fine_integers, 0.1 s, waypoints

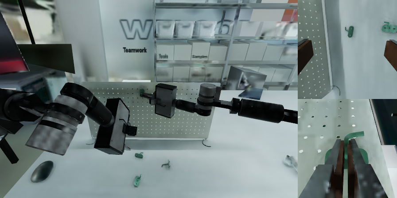R 767 10 324, 56 83 -1, 1 0 100, 3. L 527 60 256, 52 -24 -82, -83 10 -55, 66. Base. Camera 121 -2 606, 90 -2 -43, -2 -100 1
76731,988,32386,5923,18871,18814,267,52671,5959,25618,-17889,21244,-7907,6613,0,0,0

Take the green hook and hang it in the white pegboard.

77036,901,32657,5900,18751,18778,0,52671,5913,25627,-17903,21235,-7914,6480,-7,15,2
